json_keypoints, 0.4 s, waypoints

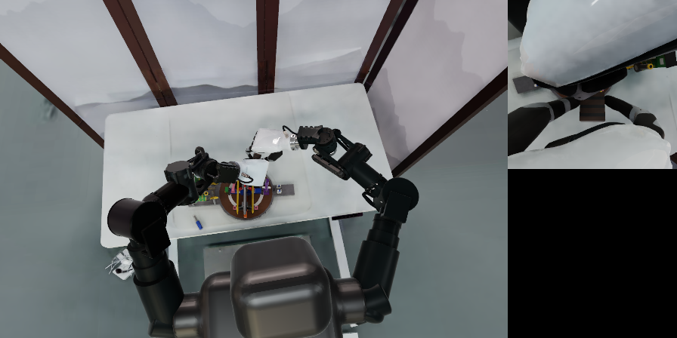R 438 -7 293, -23 31 -92, 26 93 25, 23, tips -30 131 184, -35 171 191, -34 130 137, -57 133 135, -75 133 133. L 393 13 270, 27 19 -94, -35 -89 -28, 28, tips 48 128 182, 54 171 190, 48 129 136, 70 130 131, 89 132 128. Camera 40 19 1244, 36 -2 -93, -8 -100 -2
{"right": {"points": [465.5, -44.2, 403.7, 432.2, -27.4, 287.6, 443.6, 13.0, 298.2], "thumb": [-30.2, 130.7, 183.5], "index": [-35.3, 170.5, 191.4], "middle": [-34.4, 130.3, 137.1], "ring": [-57.1, 132.6, 135.4], "little": [-75.4, 132.6, 133.3]}, "left": {"points": [360.8, -9.9, 383.3, 384.4, -7.9, 263.3, 401.0, 34.7, 276.7], "thumb": [47.7, 127.6, 181.9], "index": [54.1, 171.0, 189.7], "middle": [47.9, 129.1, 135.6], "ring": [69.6, 130.2, 131.1], "little": [88.6, 132.1, 128.1]}}

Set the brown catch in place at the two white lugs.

{"right": {"points": [464.7, -44.3, 403.7, 434.4, -16.6, 290.5, 439.7, 2.0, 295.4], "thumb": [-30.3, 130.5, 183.7]}, "left": {"points": [360.5, -10.1, 383.3, 383.2, -10.5, 262.5, 401.6, 36.7, 277.4], "thumb": [48.0, 126.9, 182.2], "index": [54.0, 170.9, 189.7], "ring": [69.5, 130.2, 130.9]}}
